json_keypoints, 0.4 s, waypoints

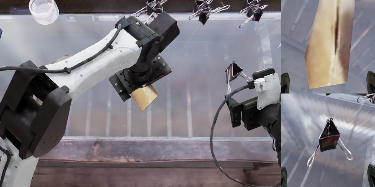R 277 -234 67, 75 30 -59, 36 -93 0, 98. L 310 25 42, -1 1 -100, 55 -83 -2, 90. Camera -1 -7 864, 33 4 -94, 1 -100 -4
{"right": {"points": [186.8, -269.7, 137.4, 255.9, -179.2, 67.2, 298.8, -289.4, 66.9]}, "left": {"points": [311.5, 23.4, 161.8, 340.6, -21.1, 40.9, 279.4, 70.7, 42.7]}}

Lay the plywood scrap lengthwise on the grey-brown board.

{"right": {"points": [207.3, -266.8, 112.5, 274.0, -177.3, 41.4, 318.0, -279.9, 41.2]}, "left": {"points": [305.0, 21.4, 134.5, 334.8, -23.7, 14.0, 273.6, 68.1, 15.1]}}
